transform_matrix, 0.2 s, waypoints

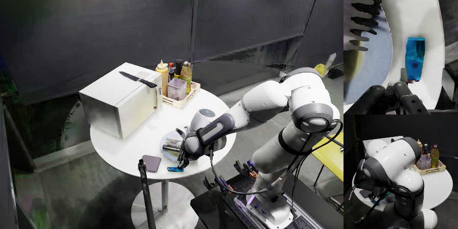R 311 283 63, 16 25 -95, -86 51 0, 45. Camera -372 732 1031, 67 -39 -63, -50 -86 0
matrix: -0.488 -0.859 0.156 0.311 -0.821 0.513 0.252 0.283 -0.297 -0.005 -0.955 0.063; gripper: 0.045

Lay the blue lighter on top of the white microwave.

matrix: -0.481 -0.862 0.158 0.322 -0.816 0.507 0.277 0.295 -0.319 0.004 -0.948 0.063
